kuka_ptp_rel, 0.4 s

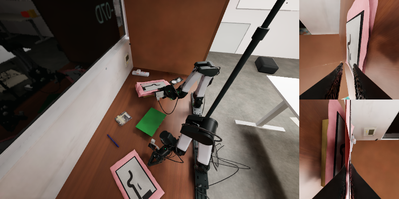R joints 14 89 22 40 52 -64, 346 -297 128, 73 -62 -29, 18 -24 95, 6. L joints -20 105 14 51 -61 55, 297 295 61, 64 70 -32, -22 -23 -95, 21. Camera 257 492 835, 15 -67 -73, -98 -21 0

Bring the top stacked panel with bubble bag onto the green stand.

R: PTP_REL {A1 0.04, A2 -2.74, A3 1.01, A4 -3.34, A5 -0.11, A6 -0.24}
R: GRIP(0.0)
L: GRIP(22.7)
